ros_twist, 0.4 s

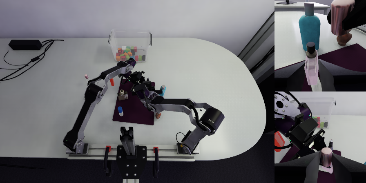R 341 -78 139, 86 2 -51, 5 -100 4, 19. L 373 -89 55, -36 -79 -50, -90 43 -2, 20. Camera -135 -35 884, 50 1 -86, 0 -100 -1

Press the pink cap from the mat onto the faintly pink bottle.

right_twist: {linear: {x: 0.063, y: -0.011, z: 0.021}, angular: {x: 0.10, y: -0.59, z: -0.10}}
right_gripper: {position: 0.000}
left_twist: {linear: {x: 0.000, y: 0.000, z: 0.000}, angular: {x: 0.00, y: 0.00, z: 0.00}}
left_gripper: {position: 0.000}
